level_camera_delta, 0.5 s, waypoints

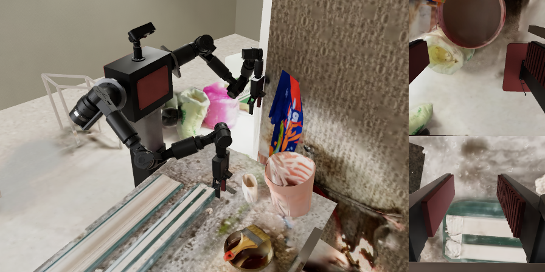R 76 1228 1330, 2 100 2, -51 2 -86, 43. L 295 1143 1933, 0 100 2, -56 1 -83, 86. Camera 1281, 0 56 83, 100 0 0

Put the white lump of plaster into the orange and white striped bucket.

R444509423497473502501 L501500502
